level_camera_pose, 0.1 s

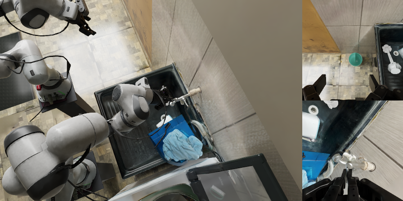R 102 1015 335, 69 70 16, 32 -51 80, 7. L -303 877 684, 44 88 21, 37 3 -93, 88. Camera 2134, 0 95 31, 100 0 0
R525754334569570516532449580007 L424719421544588521537503407088

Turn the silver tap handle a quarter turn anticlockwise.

R525754334569570516530452582036
